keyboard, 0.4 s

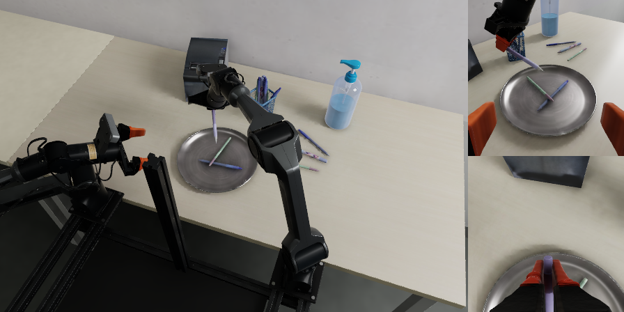R -66 875 851, -18 87 46, 98 11 17, 9. L -239 828 654, 86 31 40, 42 3 -91, 98. Camera 1019, 0 80 60, 100 0 0

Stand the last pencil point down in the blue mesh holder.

R> d52 r67 w62 i18 e3 j3 x9
